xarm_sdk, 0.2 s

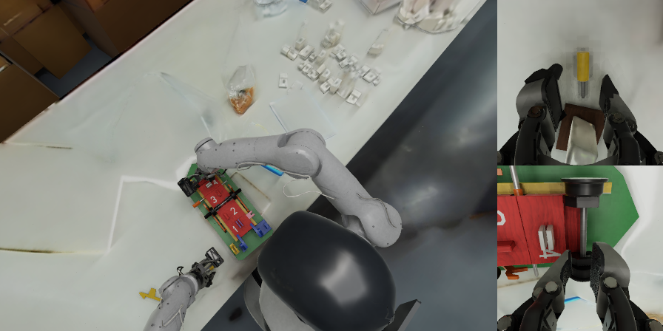R 537 -43 131, 17 19 -97, 98 -13 14, 19. L 271 210 42, -3 -37 -93, -100 10 -1, 35. Camera 209 44 1186, 20 -22 -95, -74 -68 0
right.set_servo_cartesian([537.0, -43.0, 130.9, 171.7, -12.1, 84.2])
right.set_gripper_position(132)
left.set_servo_cartesian([270.6, 210.1, 42.4, -179.5, -21.8, -95.8])
left.set_gripper_position(245)

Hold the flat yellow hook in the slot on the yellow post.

right.set_servo_cartesian([537.1, -42.9, 130.9, 171.6, -12.0, 84.2])
right.set_gripper_position(143)
left.set_servo_cartesian([269.1, 203.1, 23.6, -179.7, -21.7, -96.0])
left.set_gripper_position(238)
